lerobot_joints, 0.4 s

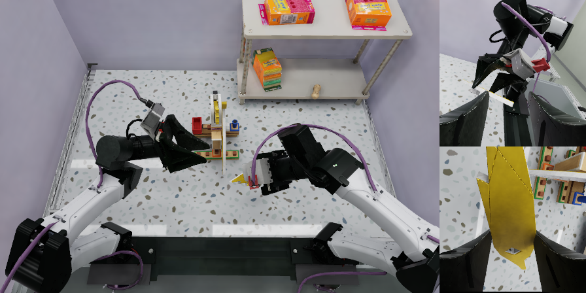R joints 42 58 57 -52 -20 -61, 179 -111 198, 21 63 -75, 90 18 41, 50. L joints -24 61 32 61 63 -51, 169 54 334, 0 -97 24, -92 9 38, 50. Camera -170 15 961, 49 0 -87, 0 -100 1
{"right_j1.pos": 42.4, "right_j2.pos": 58.1, "right_j3.pos": 57.5, "right_j4.pos": -51.6, "right_j5.pos": -19.6, "right_j6.pos": -61.2, "right_grip.pos": 58, "left_j1.pos": -23.7, "left_j2.pos": 61.1, "left_j3.pos": 31.8, "left_j4.pos": 60.8, "left_j5.pos": 62.8, "left_j6.pos": -51.4, "left_grip.pos": 58}

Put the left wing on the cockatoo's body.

{"right_j1.pos": 43.5, "right_j2.pos": 54.7, "right_j3.pos": 62.6, "right_j4.pos": -46.1, "right_j5.pos": -30.2, "right_j6.pos": -68.5, "right_grip.pos": 11, "left_j1.pos": -24.1, "left_j2.pos": 61.5, "left_j3.pos": 32.4, "left_j4.pos": 60.3, "left_j5.pos": 62.7, "left_j6.pos": -51.6, "left_grip.pos": 57}
